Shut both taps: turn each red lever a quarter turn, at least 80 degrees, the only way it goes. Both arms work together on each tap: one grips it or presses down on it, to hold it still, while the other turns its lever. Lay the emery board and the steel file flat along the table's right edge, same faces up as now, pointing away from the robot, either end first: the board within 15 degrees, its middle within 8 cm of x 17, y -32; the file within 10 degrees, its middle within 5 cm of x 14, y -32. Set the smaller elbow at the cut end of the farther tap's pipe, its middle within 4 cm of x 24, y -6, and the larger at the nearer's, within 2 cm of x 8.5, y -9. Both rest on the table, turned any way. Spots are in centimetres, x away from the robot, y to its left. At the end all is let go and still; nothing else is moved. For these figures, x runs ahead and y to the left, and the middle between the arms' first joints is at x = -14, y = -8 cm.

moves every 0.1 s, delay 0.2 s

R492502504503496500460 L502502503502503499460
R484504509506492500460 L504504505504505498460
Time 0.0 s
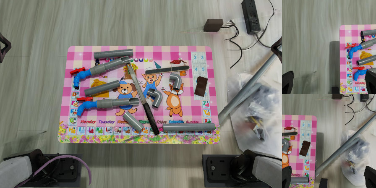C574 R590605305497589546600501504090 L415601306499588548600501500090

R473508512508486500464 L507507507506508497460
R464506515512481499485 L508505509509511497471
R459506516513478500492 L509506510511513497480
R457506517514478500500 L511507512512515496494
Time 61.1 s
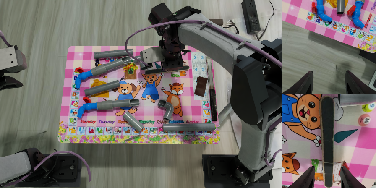C574 R527670323502600499487501599032 L417631297531594511535500406040

hold
R501506502
R502511504501499500500
R503518503
R503524503
R501524504501499500500
R499524504
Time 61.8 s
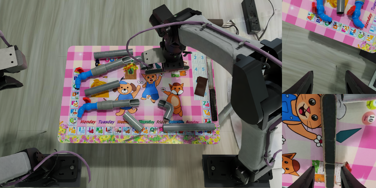C574 R528672322502600498487502599032 L417631297531594511535500406040

R499521505
R500522503499499499500
R500521502
R500521502
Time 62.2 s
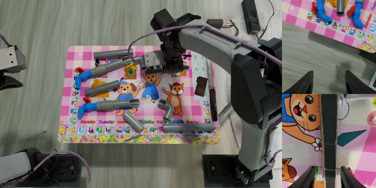C574 R528675322501600499487501599032 L417631297531594511535500406040

R500515502
R500511501
R500511501499499500495
R500511501499499500495
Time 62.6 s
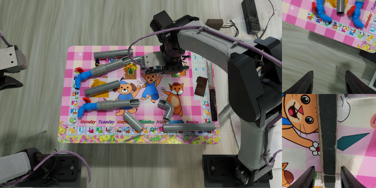C574 R528677323501600499487501599032 L417631297531594511535500406040

R500511501499499500492
R500510500499499499492
R500510500499499499492
R500510500499499499492
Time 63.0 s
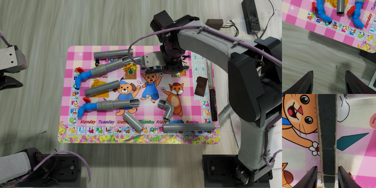C574 R528677323501600499488501599023 L417631297531594511535500406040

R500508500499499499492
R500506500500499499493
R501506499499499499495
R501506499499499499495
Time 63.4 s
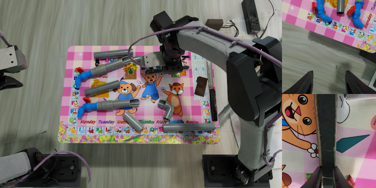C574 R528678323501600499487501599012 L417631297531594511535500406040

R501506498499500499495
R501506498
R502506498
R502506497
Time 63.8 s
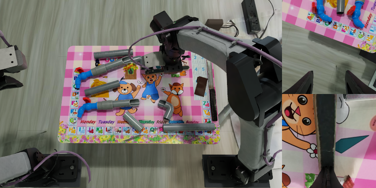C574 R528678323501600499486501599000 L417631297531594511535500406040

R502505497
R502495497
R502485497
R502468498
R501451499
R500454501
R499462501
R501472498
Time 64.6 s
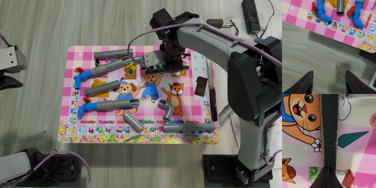C574 R528674323502600497486503599000 L417631297531594511535500406040

R501474499
R499474502504500502500
R498474504504500502500
R498476504504500502500
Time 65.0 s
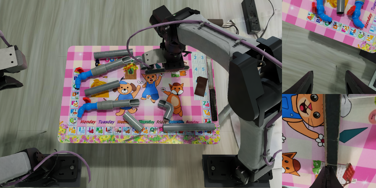C574 R529673322504600494486506599000 L417631297531594511535500406040

R497480505504500502500
R499489503
R500498501
R500503500
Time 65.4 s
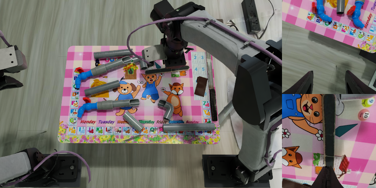C574 R528666323502600498486502599000 L417631297531594511535500406040

R500504500
R500503500
R500503500
R500503500
R500503500
R501503501
R501503501
R500503500
R500513501500500500530
R499523502501500500530
R500532502500500500519
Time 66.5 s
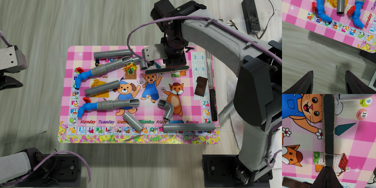C574 R528665323502600498486502599006 L417631297531594511535500406040

R501536499
R501530499
R501524499
R501520499
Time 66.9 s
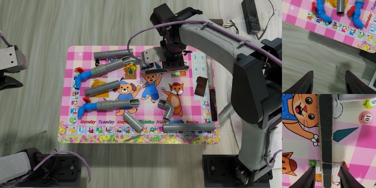C574 R528672323501600499486501599030 L417631297531594511535500406040

R502519497
R503519496
R503518495
R503518496
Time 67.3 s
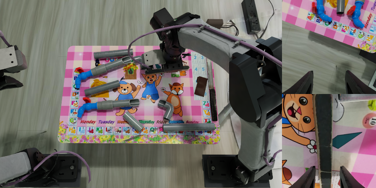C574 R528676324501600500486500599030 L417631297531594511535500406040

R503517495497500498500
R502513496
R502509497498500499500
R501505498
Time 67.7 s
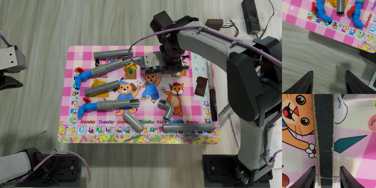C574 R528679323501600500486500599030 L417631297531594511535500406040

R501505498
R501505498
R501505498
R501505498
R501505498
R501505498
R501505498
R501505497
R501505497
R501505497
R502504497
R502504497
R502504497498500499495
R501504497499500499495
R501504497499500499492
R501504497498500500492
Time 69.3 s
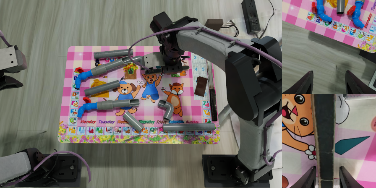C574 R528679324501600500486500599027 L417631297531594511535500406040

R502504497498500500492
R501504497498500500492
R501504497498500500492
R501504497498500500495
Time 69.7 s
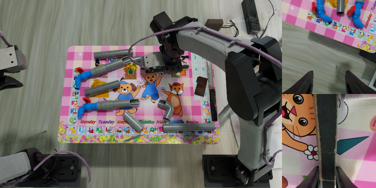C574 R528679324501600500486500599020 L417631297531594511535500406040

R501504497498500500506
R501504497
R501504497
R501504497
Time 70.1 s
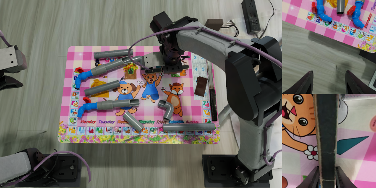C574 R528679324501600500486500599019 L417631297531594511535500406040

R501504497
R501504497
R501504497
R501504497
R501504497
R501504497
R501504497
R501504497
R501504497
R501504497
R501492496
R501479496
R501463496
R501448497
R498450503
R496458505503500502500
R497467502503500503500
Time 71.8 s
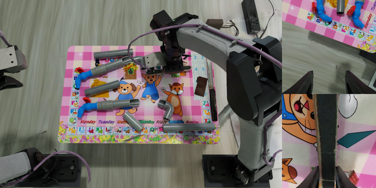C574 R529676322504600495486505599019 L417631297531594511535500406040

R497470503504500503500
R495470506505500504500
R495470507506500504500
R495471508506500504500
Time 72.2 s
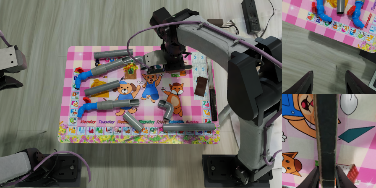C574 R530674321505600493486508599019 L417631297531594511535500406040

R495476507506500504500
R497487504503500502500
R499498500
R500505499
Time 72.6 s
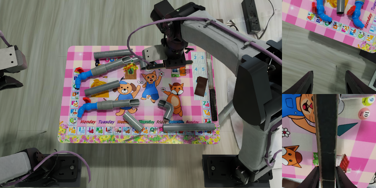C574 R528666323502600499486502599019 L417631297531594511535500406040

R500505499
R499505500
R499505500
R500505500
R500505500
R500505500
R500504500
R500503500
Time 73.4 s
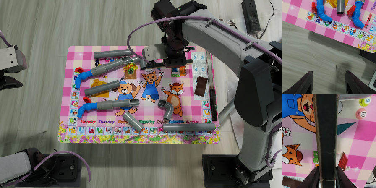C574 R528665323502600499486502599019 L417631297531594511535500406040

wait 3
R502502499500504500500
R504504497499508500500
R506503497500516500500
R508502497500522500500
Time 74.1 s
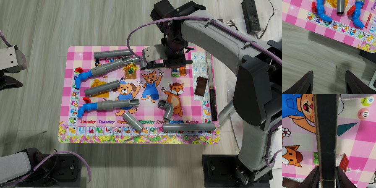C574 R528666323502600498487502599019 L417631297531594511535500406040

R512500496500527500500
R513496497501529500500
R514493497502530500500
R513489497503530501500
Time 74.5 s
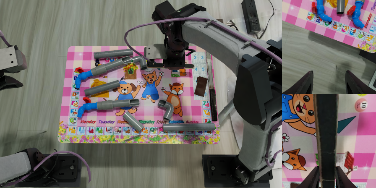C574 R530668322503600496506503600019 L417631297531594511535500406040

R513486498503531501500
R513485499504531501500
R513487499503531501500
R513489497503531501500
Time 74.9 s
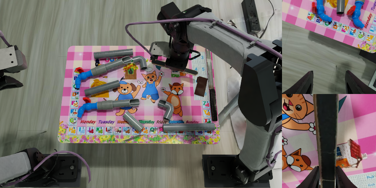C574 R533668321503600495533503594019 L417631297531594511535500406040

R513490497503531501500
R513490497503531501500
R513490498503531501500
R512491498503531501500
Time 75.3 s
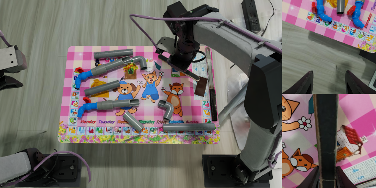C574 R537667319502600495558503581019 L417631297531594511535500406040

R513492498503530501500
R512492498504530501500
R513492498504531500500
R512492499504531500500
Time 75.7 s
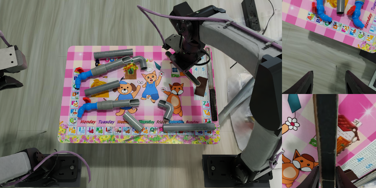C574 R540667318502600494579502562019 L417631297531594511535500406040

R512493499504531500500
R513495499504531500500
R513495499504531500500
R512495500504531500500
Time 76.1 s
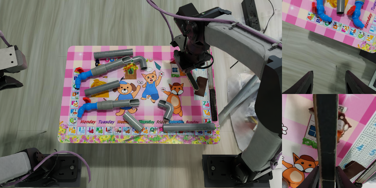C574 R542667317502600494591501541019 L417631297531594511535500406040

R509496503505530501500
R508496505506529501500
R507505504506520501500
R507511504505513501500
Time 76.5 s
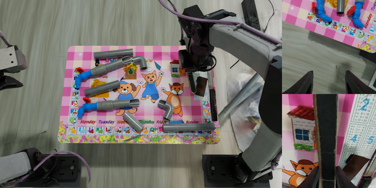C574 R545669316501600494599500510019 L417631297531594511535500406040

R507514503505507501500
R506513504505504500500
R505513504504503500500
R504509503503502500500
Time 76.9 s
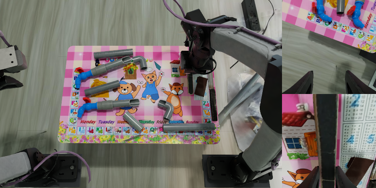C574 R546673316500600496600500498019 L417631297531594511535500406040

R505509502
R506511499
R506513496500501498500
R506514496
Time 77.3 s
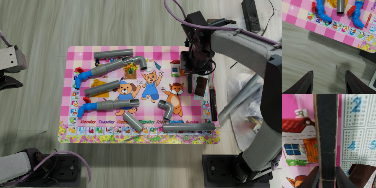C574 R546675317498600498600502497019 L417631297531594511535500406040

R506514496499501498500
R506511497
R505508497
R505506497
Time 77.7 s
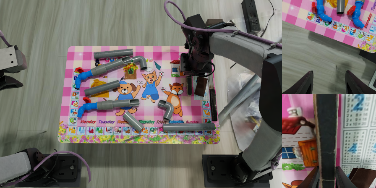C574 R547677317499600497600501497019 L417631297531594511535500406040

R505505497
R506505497
R506505497
R505503498
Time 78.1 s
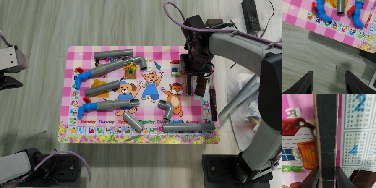C574 R547678317499600497600501497019 L417631297531594511535500406040

R503501500
R502500500
R503500500
R503500500
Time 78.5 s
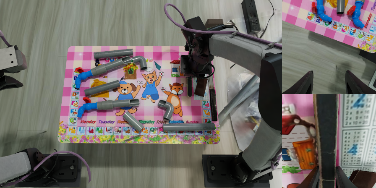C574 R547679316499600497600501496019 L417631297531594511535500406040

R502500500
R502499500
R502499500
R502499500
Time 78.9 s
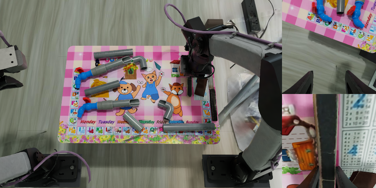C574 R547679316499600497600501496019 L417631297531594511535500406040

R501500500500500499514
R500499500500500499511
R499499500500500500506
R496500500
R496500500
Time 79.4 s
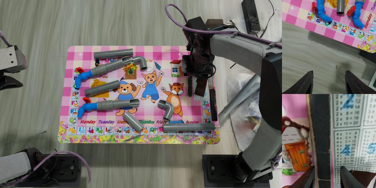C574 R549679316501600497600499495030 L417631297531594511535500406040

R496500500
R497489500
R498479500
R495459499
R492440498
R486440487502504502500
R481452472501508501500
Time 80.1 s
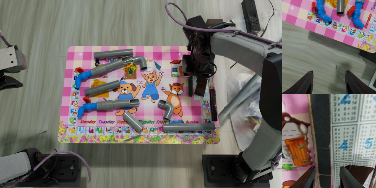C574 R549676316502600496600498494030 L417631297531594511535500406040

R483470463498510500500
R481486458497513500519
R481495458498517501519
R478496460500518501511
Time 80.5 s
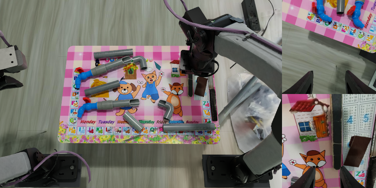C574 R543662310500600499599500489034 L417631297531594511535500406040

R475495462502519502500
R474494465503519503500
R475495464503519503500
R482494477503514503500
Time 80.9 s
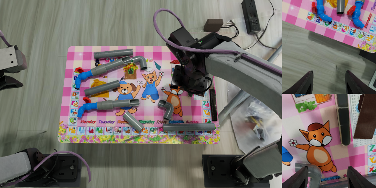C574 R537663296502600496597497476048 L417631297531594511535500406040

R482496479503513503500
R482497480503513503500
R481498477503512503500
R483497480503510503500
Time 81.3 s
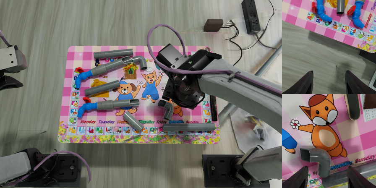C574 R531663287500600497593499463048 L417631297531594511535500406040

R490501488502507502500
R495504493501504501500
R498506495
R498507495
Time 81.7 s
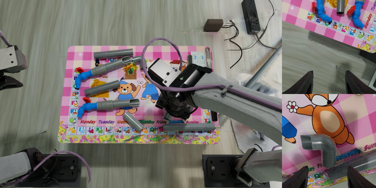C574 R526665281500600498590500456048 L417631297531594511535500406040

R498507495500499500500
R498507496
R498508496500498499500
R499510495
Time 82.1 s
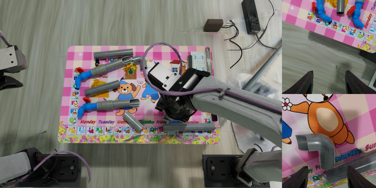C574 R526667280499600498590500455048 L417631297531594511535500406040

R499508495
R500504497
R500502499
hold
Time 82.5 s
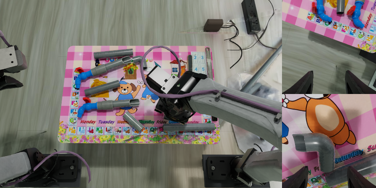C574 R526669279500600498590499456048 L417631297531594511535500406040

hold
R501501498
R501501498
hold
hold
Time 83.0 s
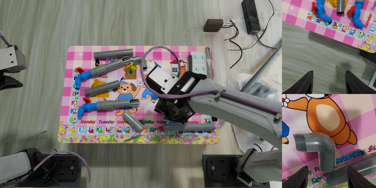C574 R526669279500600498590500456048 L417631297531594511535500406040

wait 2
R497507501501500501500
R493513502502501502500
R493521502
R493524502
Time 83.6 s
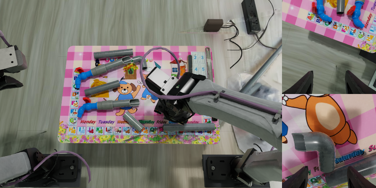C574 R526670278500600498590499457048 L417631297531594511535500406040

R496520503501501501500
R497515503
R496507504
R498502503501501501500
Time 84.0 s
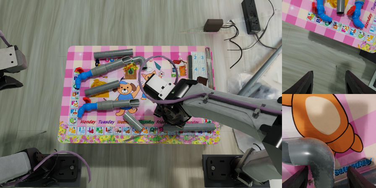C574 R526677277501600497590498457048 L417631297531594511535500406040

R498500503501501501495
R498500502501501501495
R498500502501501501494
R498499502501500500494
